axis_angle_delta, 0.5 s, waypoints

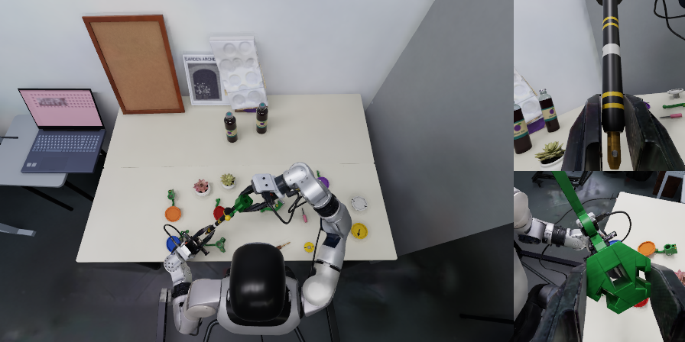R 233 51 338, -31 84 -44, 94 35 0, 40. L 199 170 156, 54 -72 44, -69 -67 -26, 15. Camera -9 14 1030, 44 1 -90, 3 -100 1

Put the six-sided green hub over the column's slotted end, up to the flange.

right position: -0.2 0.4 0.2; rotation: -0.11 0.07 0.99 0.6; gripper: 0.0
left position: -0.6 0.5 -0.1; rotation: -0.27 -0.07 0.96 0.5; gripper: 0.0
